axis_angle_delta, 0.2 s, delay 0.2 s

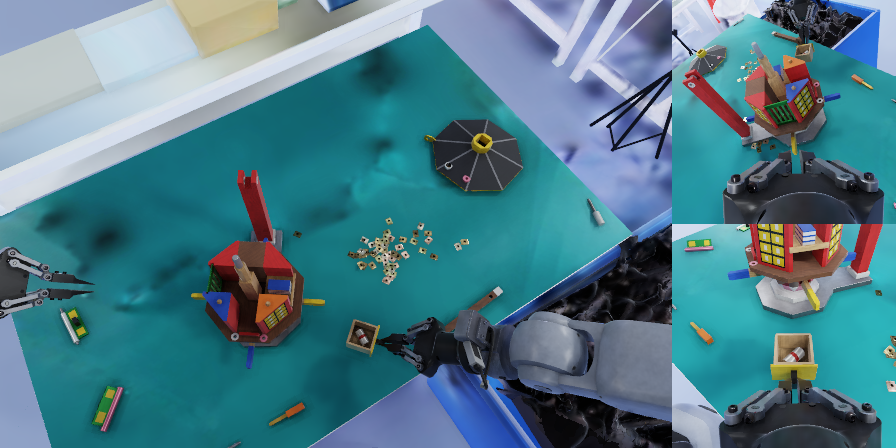R 343 -94 64, 29 65 -70, 91 -41 0, 7. L 436 347 245, 9 -71 -70, -92 20 -32, 10. Camera 167 11 906, 45 -5 -89, -12 -99 0

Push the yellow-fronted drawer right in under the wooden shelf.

right position: 5.1 3.0 4.3; rotation: -0.07 0.01 1.00 10.1; gripper: 0.0
left position: 0.0 0.0 0.0; gripper: 0.9
